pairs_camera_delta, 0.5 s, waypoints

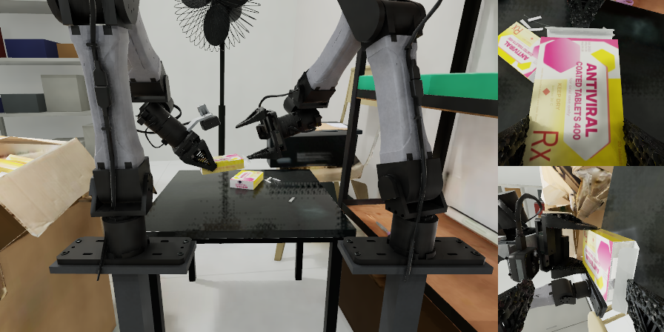R -7 -63 739, -93 35 -8, 31 90 32, 84. L -101 -8 724, 68 63 38, 31 22 -93, 71. Camera 280, -1 -97 -26

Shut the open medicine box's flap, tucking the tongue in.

R: position x=-11 y=-5 z=-8 rotation rx=-0.9 ry=-2.2 rz=+0.5 grip=-1 | L: position x=+4 y=-4 z=-1 rotation rx=+0.8 ry=+0.9 rz=-1.3 grip=-5
